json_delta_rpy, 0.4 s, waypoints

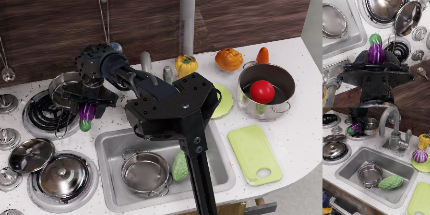R 355 149 163, 14 19 -97, 24 95 22, 32. Camera -276 138 937, 61 -12 -78, -20 -98 0

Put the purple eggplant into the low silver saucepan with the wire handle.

{"arm": {"position": {"x": 85.7, "y": 22.1, "z": -4.8}, "rotation": {"roll": -0.5, "pitch": -0.9, "yaw": 5.1}, "grip": 0.49}}
